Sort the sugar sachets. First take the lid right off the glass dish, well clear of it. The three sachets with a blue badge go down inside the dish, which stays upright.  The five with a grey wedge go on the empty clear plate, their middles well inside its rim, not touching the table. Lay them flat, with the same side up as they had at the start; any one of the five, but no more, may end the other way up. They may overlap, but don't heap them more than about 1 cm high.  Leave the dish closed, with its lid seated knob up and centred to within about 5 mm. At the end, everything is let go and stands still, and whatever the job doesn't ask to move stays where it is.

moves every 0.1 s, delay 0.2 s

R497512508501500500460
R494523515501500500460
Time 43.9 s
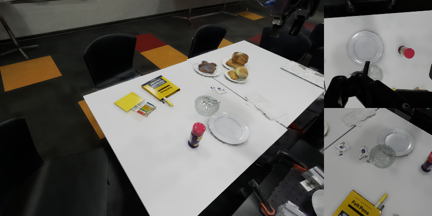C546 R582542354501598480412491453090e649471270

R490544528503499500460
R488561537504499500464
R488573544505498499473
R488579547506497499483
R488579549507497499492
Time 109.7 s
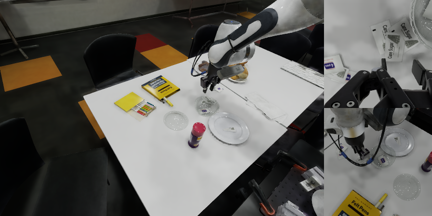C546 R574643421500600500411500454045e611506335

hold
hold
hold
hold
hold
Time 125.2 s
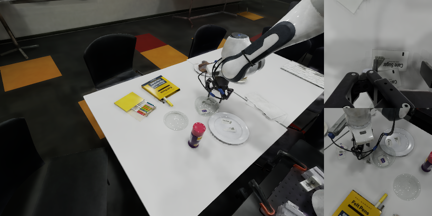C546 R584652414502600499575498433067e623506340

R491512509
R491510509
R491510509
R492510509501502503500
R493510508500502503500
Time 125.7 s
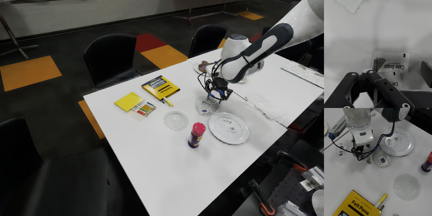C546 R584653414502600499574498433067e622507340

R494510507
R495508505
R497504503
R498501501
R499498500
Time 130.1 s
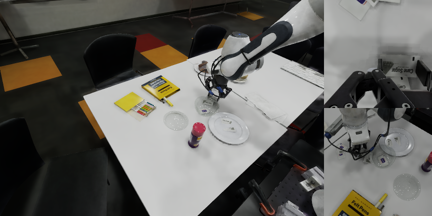C546 R583652417499600500573500432055e624507341

R501473500
R501470499
R501459498500508499490
R502449497500516499490
R503447490500531499490
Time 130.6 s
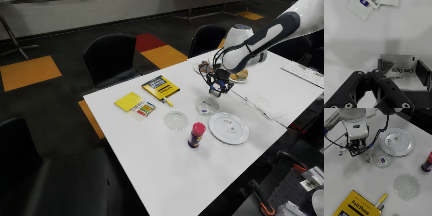C546 R583644418499600500573500432055e625502338

R504449484501543499490
R506464473501550499490
R508478466501553498490
R509492463500555498490
R509501464501556498490
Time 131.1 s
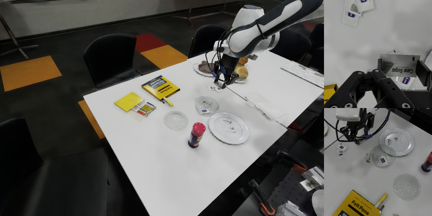C546 R584626412499600499532499405055e626491327

R508505468502556499490
R507507471503557499490
R507507472503557499490
R506506474503556499490
R505505474504556499490
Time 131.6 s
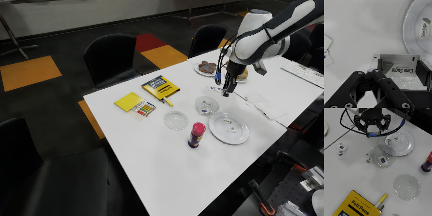C546 R587628399500600497470497405055e624486319

R505505474504556499490
R505505473504556499490
R505505472504556499490
R506508470504556500490
R506511469503556500490
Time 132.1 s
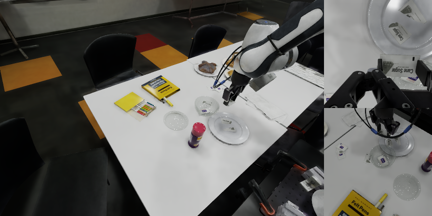C546 R590632385501600497412499453055e622483314

R506522469503550500490
R506531472503545499490
R503537483504530499490
R501541495504517499490
R499536506503509499490
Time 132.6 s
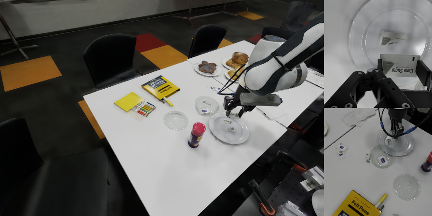C546 R593640370499600497401500511055e620483312

R497530511503505499490
R495521514503503500490
R493515517503503500490
R492509517502502500490
R492506517502502500490
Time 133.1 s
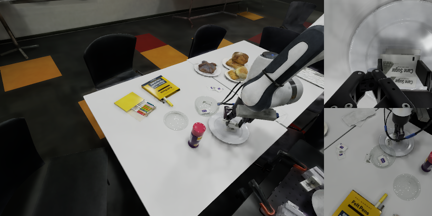C546 R595650367500600498401501517055e615487316

R493505516502502500490
R493505515
R494505514
R495505512
R497505508
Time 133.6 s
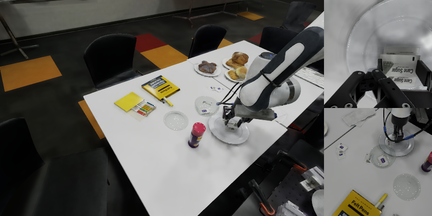C546 R594650369500600498402501517055e615488317

R499504505
R500502502
hold
R500498499
R500497499
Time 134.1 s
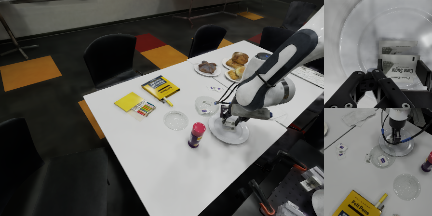C546 R593652372501600499402501519055e613490319

R500497499
R500498499
R500498499
R500498499
R501498499
R501498499
R501498499
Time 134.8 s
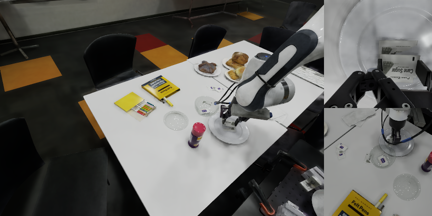C546 R593652372501600500402501519055e613490319

R501498499
R501498499
R500498498
R500498498
R501498498
R500499498
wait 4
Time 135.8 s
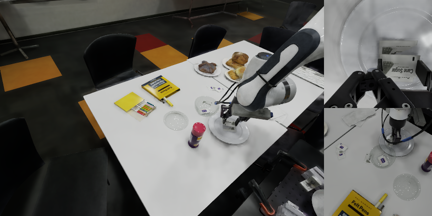C546 R593651371500600500402501519055e614489318

R500500500500500500514
R500500500500500500512
R500500500500500500512
R500500500500500500506
hold
hold
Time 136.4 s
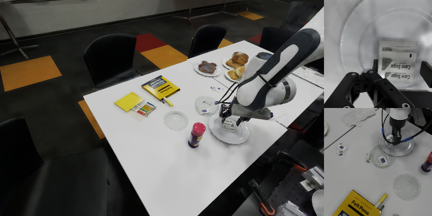C546 R593651371500600499402501519067e614489318

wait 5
R500487500
R500473500
R497452510500501500500
R493435518500503500500
R485432536499505500500
R478436551499507501500
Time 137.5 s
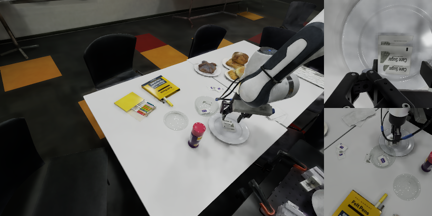C546 R592645373500600500402500519068e616486315

R473446565499509500500
R471457573499511499500
R469470578499511498500
R467481582499511497500
R473521569498511497500
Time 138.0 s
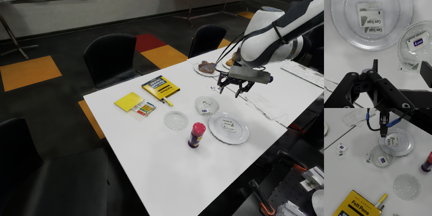C546 R584620392498600501404497529068e621481309

R479557554498511497500
R485579533497509498500
R489586520497507498500
R489573514499505500500
R489557511500504501500
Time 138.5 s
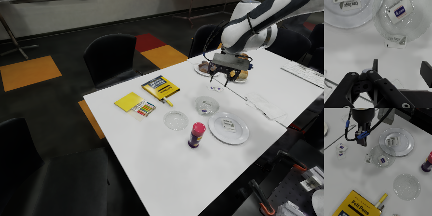C546 R578625410500600500409500541068e613490319

R489536510
R490521509
R491512508
R491509507
R492509505
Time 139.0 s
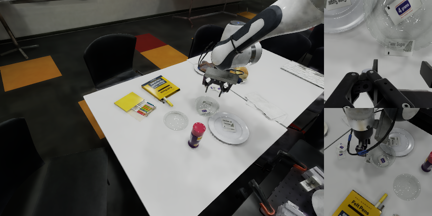C546 R578640412501600500410501545068e607500327

R494510504
R496509503
R498507502
R500503501
hold
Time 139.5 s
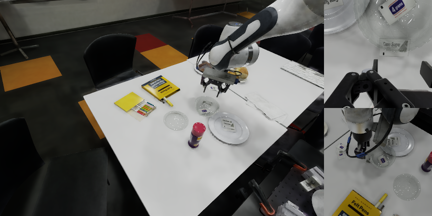C546 R575643413500600500411500546068e606502328

R501497500
R501497499
R501497499
R501498498
R500498498
